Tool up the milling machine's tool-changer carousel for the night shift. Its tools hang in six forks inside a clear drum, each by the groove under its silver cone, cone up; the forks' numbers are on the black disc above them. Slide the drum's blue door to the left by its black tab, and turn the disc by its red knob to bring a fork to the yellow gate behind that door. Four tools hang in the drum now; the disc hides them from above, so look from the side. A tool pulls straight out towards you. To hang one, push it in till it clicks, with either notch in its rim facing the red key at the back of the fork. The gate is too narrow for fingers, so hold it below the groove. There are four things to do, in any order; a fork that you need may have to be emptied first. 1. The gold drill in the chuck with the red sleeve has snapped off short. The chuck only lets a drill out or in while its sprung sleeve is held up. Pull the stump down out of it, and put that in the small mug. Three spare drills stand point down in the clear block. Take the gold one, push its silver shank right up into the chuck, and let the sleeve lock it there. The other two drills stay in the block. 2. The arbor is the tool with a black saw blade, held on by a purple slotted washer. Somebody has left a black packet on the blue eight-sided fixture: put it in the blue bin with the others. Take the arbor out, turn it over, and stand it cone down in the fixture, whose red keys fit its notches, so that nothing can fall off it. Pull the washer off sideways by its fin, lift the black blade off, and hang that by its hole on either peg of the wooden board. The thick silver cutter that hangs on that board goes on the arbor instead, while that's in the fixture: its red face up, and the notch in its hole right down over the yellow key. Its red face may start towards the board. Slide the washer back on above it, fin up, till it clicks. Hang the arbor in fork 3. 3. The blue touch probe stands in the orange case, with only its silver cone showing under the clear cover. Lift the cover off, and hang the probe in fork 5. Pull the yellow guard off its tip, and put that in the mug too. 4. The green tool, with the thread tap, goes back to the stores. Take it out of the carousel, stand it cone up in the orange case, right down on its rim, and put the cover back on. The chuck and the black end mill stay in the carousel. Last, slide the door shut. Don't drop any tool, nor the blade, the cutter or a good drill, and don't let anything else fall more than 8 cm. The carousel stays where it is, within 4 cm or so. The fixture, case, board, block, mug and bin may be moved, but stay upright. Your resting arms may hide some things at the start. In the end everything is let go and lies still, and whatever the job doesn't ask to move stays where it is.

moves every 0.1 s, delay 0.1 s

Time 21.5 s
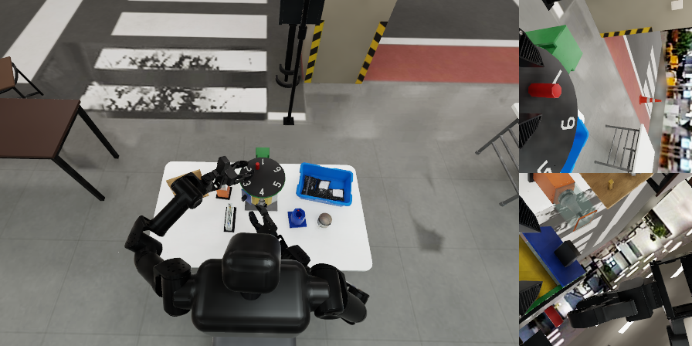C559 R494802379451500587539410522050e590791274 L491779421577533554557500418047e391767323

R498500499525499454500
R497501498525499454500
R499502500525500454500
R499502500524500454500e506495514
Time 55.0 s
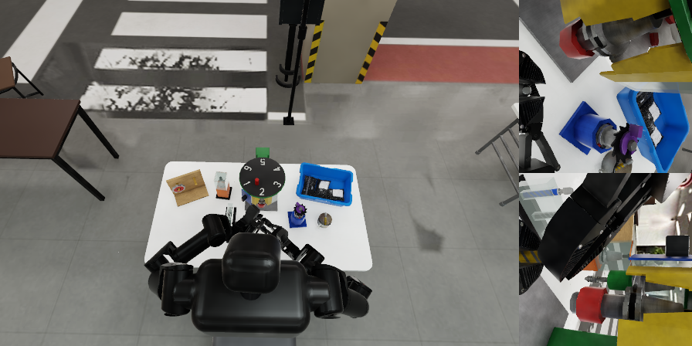C559 R501839377432518571572498569009e592790277 L505828376553567552570499429030e404790304

L500500500500500500510
L493491493
L487483487
R507510506 L487487496507500494521
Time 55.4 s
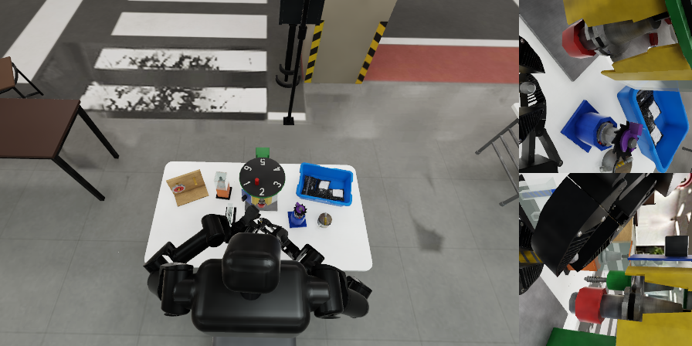C559 R501839377432518571572498569009e591790278 L503825373553567552570499429035e401789301

R513520512 L491494506512500488521
R512523521 L492505505512500487516
R507520527499500500491 L494506508512500487506
R500514531 L492509510511500487500
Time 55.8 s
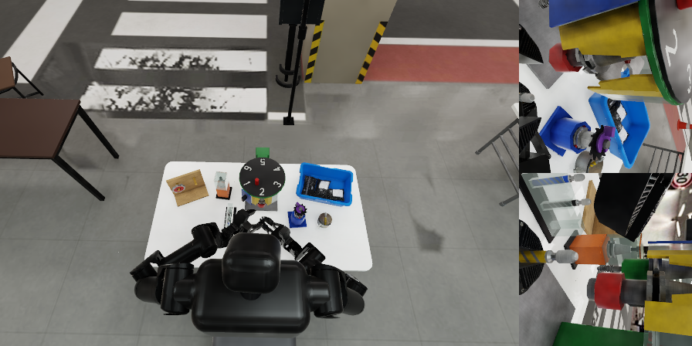C559 R504847383431518570571499570009e586792282 L501822378564543563570500429055e392787292

R498510530 L492509511510500488500
R497505520 L493510507506499493500
R498502516500501501491 L496508507506499494500
R497501515 L498502508507500493500
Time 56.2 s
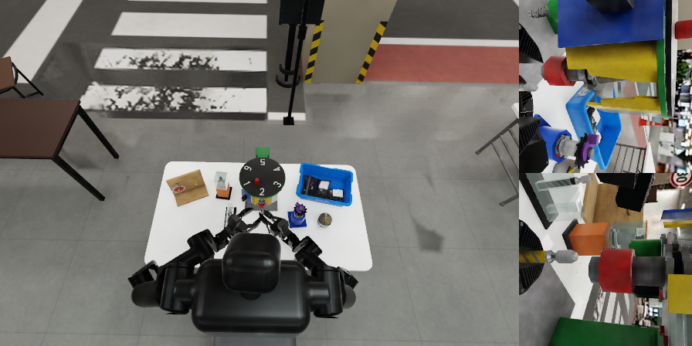C559 R503850392432518571572499570009e580795288 L499823382569525568570500429055e392787287

R496499515 L496506507505500494500
R498499513 L497504506504500495500
R498500509499500500491 L498504505503499496500
R499501504 L498503506504499496500
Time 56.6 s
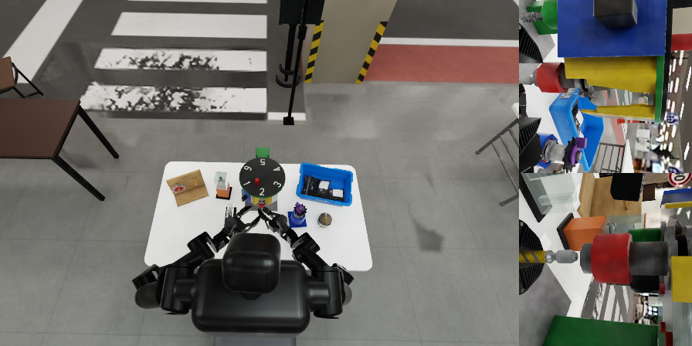C559 R501849397432518571572500569009e577795291 L497824385570515569570499429055e395790286

L498502506505500495500
L497503507505500494500
L496503508506499494500
L497503507505499495500
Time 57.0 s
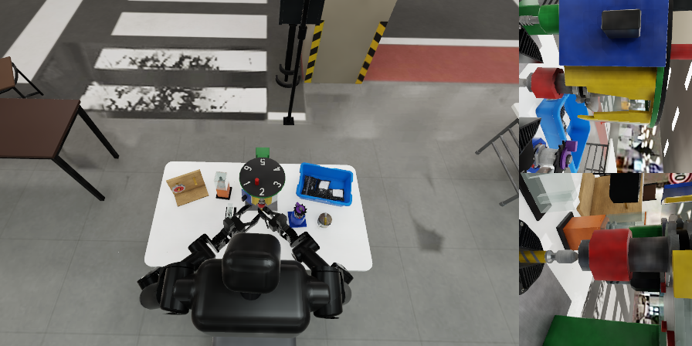C559 R501850398432518571572500569009e577795292 L497824387571503570570499429055e399792286

L498503505502499498500
L499501503
hold
hold
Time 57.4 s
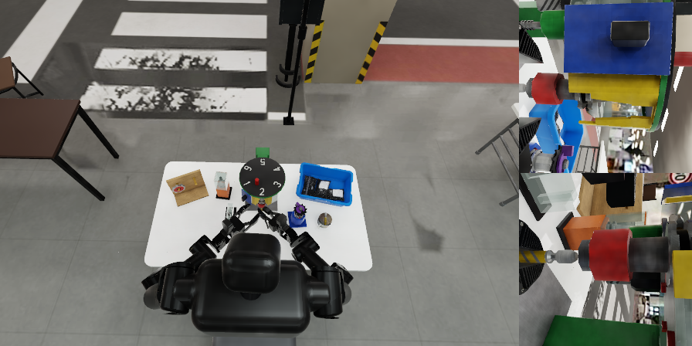C559 R501850398432518571572500569009e577795292 L496825388571500571571499429055e403794287

hold
R500499501 L507500509
R499498501 L515500516500501500500
R499494501 L518499518
R500493501 L516500516
R501494500 L512501511
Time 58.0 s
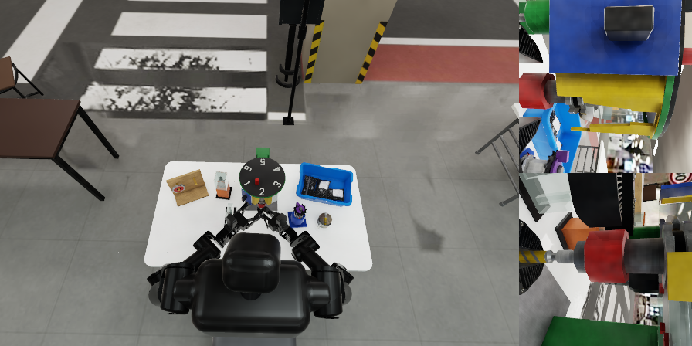C559 R501848398432518571572500570009e578795292 L502824395571500570570499429055e407796290

R501495499 L510501508
R501494500 L508502507
R501495500 L507501505
R501497500 L505501504
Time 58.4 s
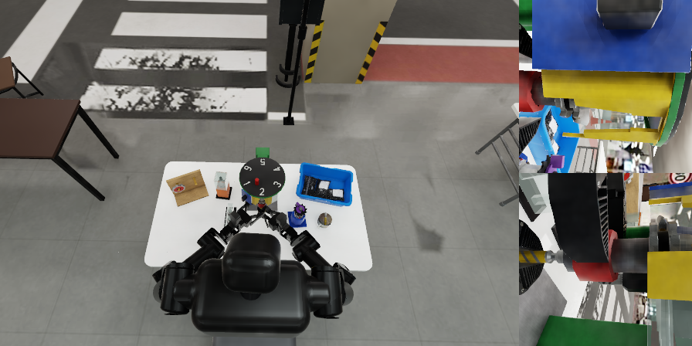C559 R501846398432518571572500570009e579794291 L505824398571500570570499429055e411797293

L504501502
L502501501500500500473
L501501500500500500473
L501501500500501500478
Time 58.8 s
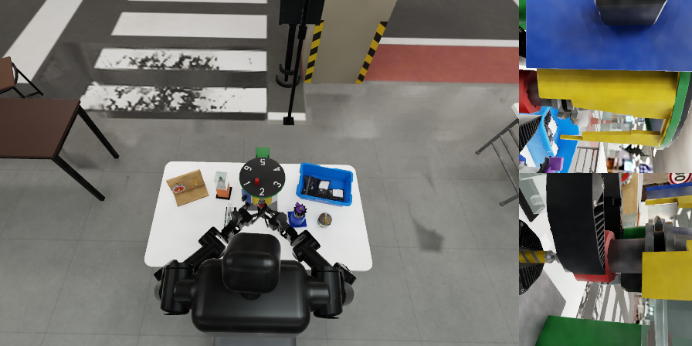C559 R501846398432518571572500570009e580794291 L506825398571500570570499429040e412797294

L501500500500501500489
L500500500500500500489
L500500499500500500489
L500497499
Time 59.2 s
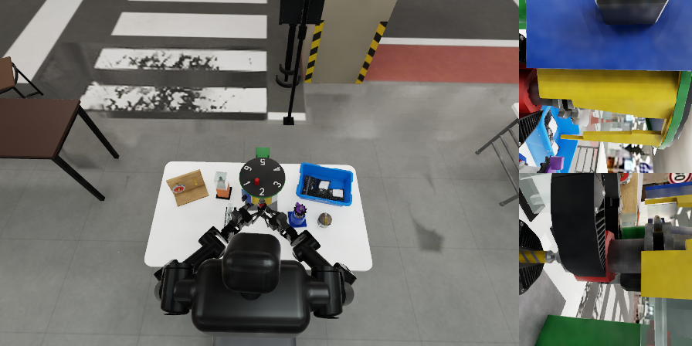C559 R501846398432518571572500569009e580794291 L506825398572500570570499428040e412797294

L500494500
L500492500
L500491500
L500493500
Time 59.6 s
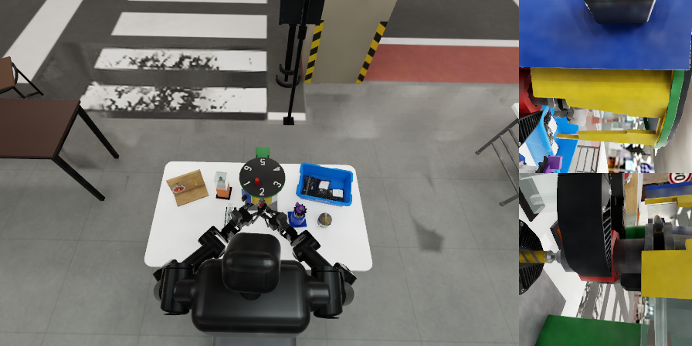C559 R501846398432518571572500569009e580794291 L506823398572501570570499428040e411796294

L500495500
L500497500
L500497500
L500497500
L500497500
hold
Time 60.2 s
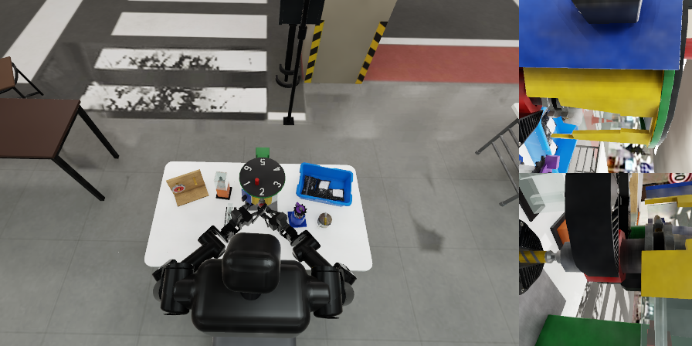C559 R501846398432518571572500569009e580794291 L506822398572501570570499428040e410796294

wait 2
R500495500
R500490500
R500486500
R499486500
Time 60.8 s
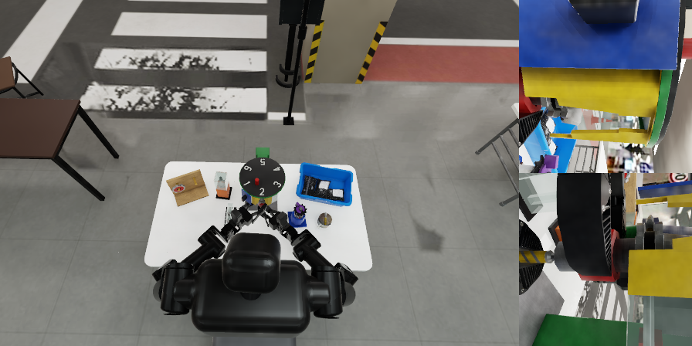C559 R501843398432519571572500569009e582793291 L506822398572501570570499428040e410796294

R499485500
R499485500
R499491500 L500506500
R499496500 L500512500
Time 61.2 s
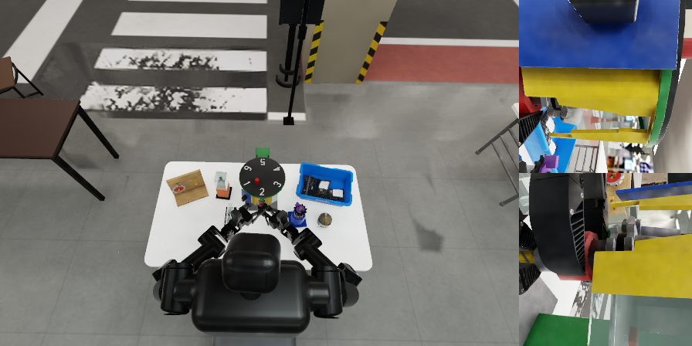C559 R501839398432519571572500569009e585792290 L506822398572500569569499428040e411796294

R499498501 L500511500500499500517
R499498501 L500505500500500500517
R499498500 L500503500499500500515
R500498500 L500505500499500501507
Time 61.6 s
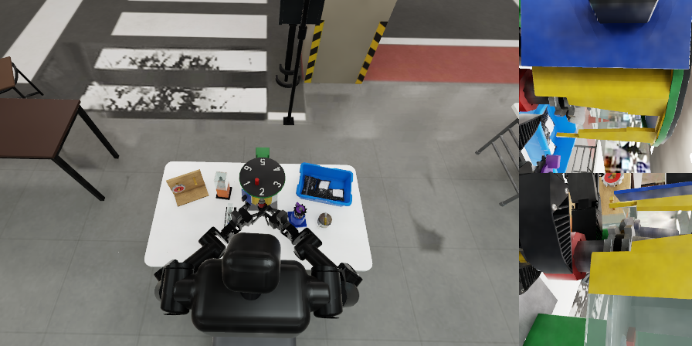C559 R501839398432519571572500569009e585792290 L506824398572499570570499428053e412797294

R500502501 L494505495
R500505501 L489505490
R499508500 L488505489
R500507499 L493504493
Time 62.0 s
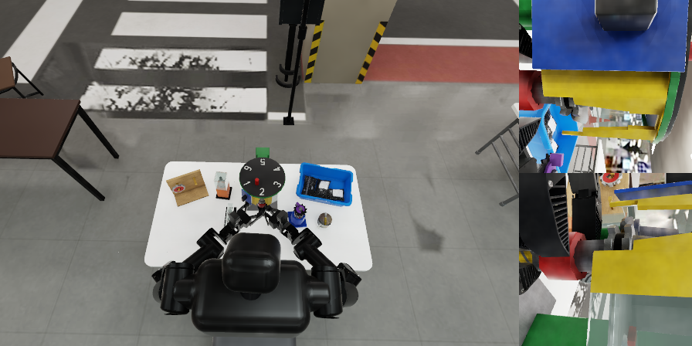C559 R501839398432517571572501569009e584793290 L503824395572499570570500428055e409796292

R500506499 L494503495
R500506499 L494503494
R500506498 L493503494
R501506498 L494503494
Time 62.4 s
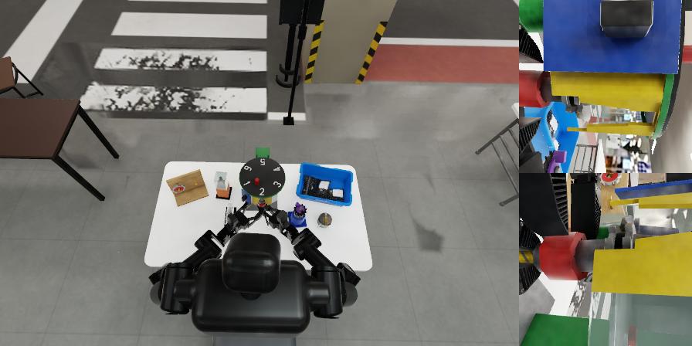C559 R501839398432517571572500569009e583793290 L501824393572499569569499428055e407796290

R501506498 L493503495
R501505498 L494503494
R501505498 L495504496
R501505498 L497503498
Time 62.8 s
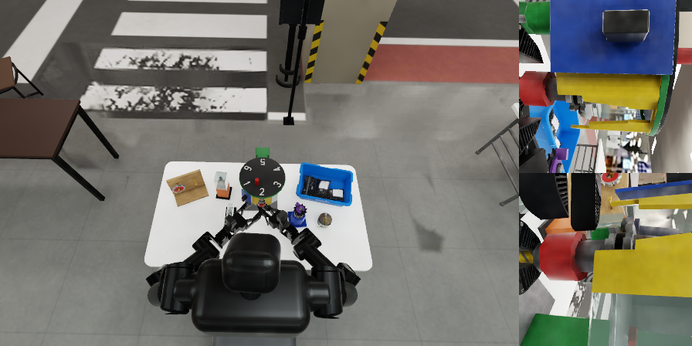C559 R501839398432517571572500569009e583793290 L500824392572499570570499428055e405795289

R501505498 L498503499
R501505498 L499504499
R501505499 L500504499
R501505499 L500503499
R501504498 L500503499
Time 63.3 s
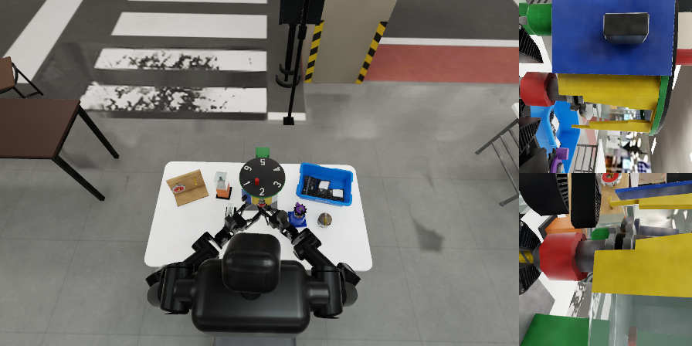C559 R501839398432517571572500569009e583793290 L499824391572499570570499428055e405795289

R500504498 L500502500
R501505498
R501505498
R500504498
R500504498
R501505498
R501505498
R500502498 L491501489499501501493
R500499498 L481501478498502503493
R500500499499500500527 L477495473497502504494
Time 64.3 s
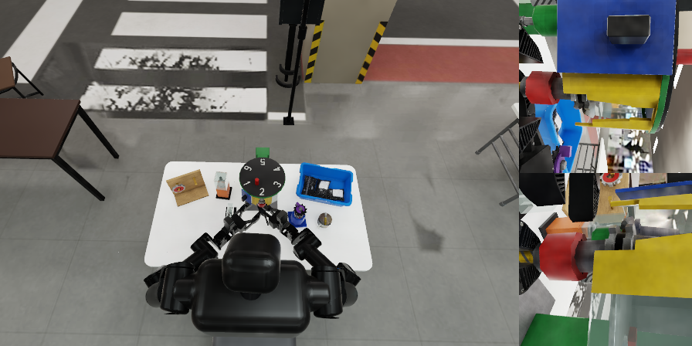C559 R501839398432518571572500569009e583793290 L496825387573502569569500427051e400793287

R500500499500500501527 L479485474497502504500
R500499500500500501523 L489487484498502502500
R498495500501500501510 L493481488498502502500
R498495501 L492472487498502503500
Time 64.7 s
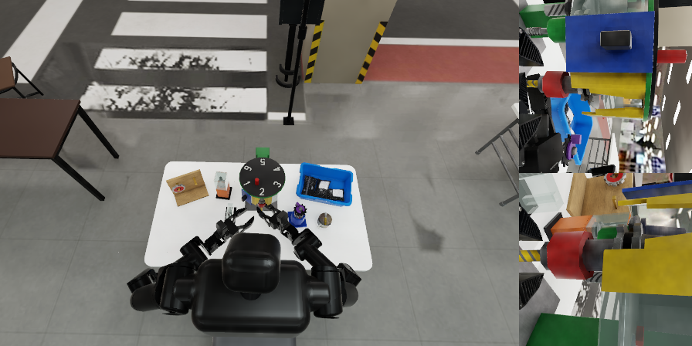C559 R501840398432519571572500569035e584793290 L489819379574510566567499426049e387784282

R498495501 L489464486499502503500
R499497500 L495476490
R504497496 L498475495499502502500
R508496491 L498469498497502503500
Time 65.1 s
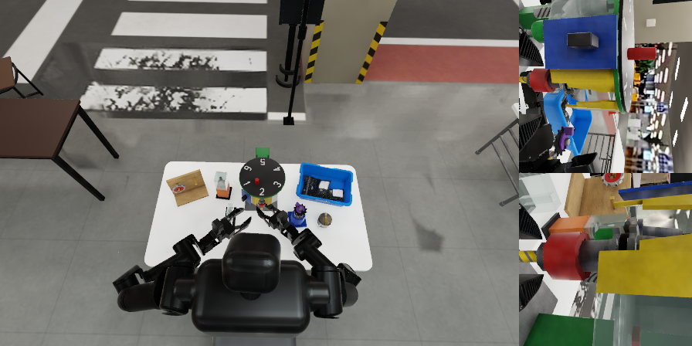C559 R502839397431518571572500570036e585792289 L487809376575515564565499424049e379775283

R512497489 L497458500499502503500
R508497494 L500470500e490486503
R508497494 L502472505500502502500
R510496491 L502470508498502503500
